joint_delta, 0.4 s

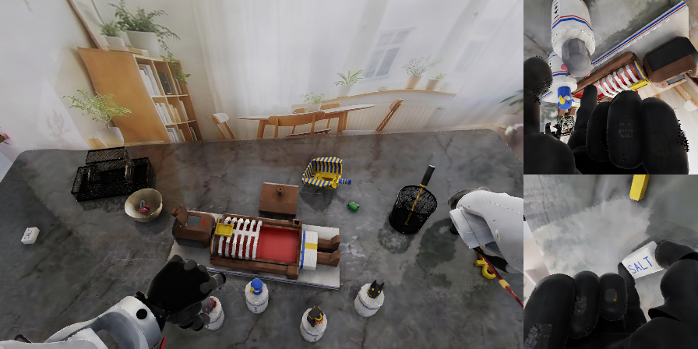R joints -33 -37 -4 -58 -31 23 17, 519 -526 22, -9 -11 -99, -81 58 1, 37, tips -21 -125 218, -5 -166 202, -6 -114 116, 1 -118 100, 4 -112 83. L joints 55 -22 0 -130 55 36 -4, 302 94 116, -7 -34 -94, 97 -25 2, 44, tips -24 141 198, -15 190 192, -14 134 98, -5 130 90, 3 129 80. Camera 93 -19 711, 66 1 -75, -1 -100 -2

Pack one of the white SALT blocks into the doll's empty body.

R560581494369466504569463i500500500m500500500l500500500 L466569474459477463465502t500500500i500500500m500500500
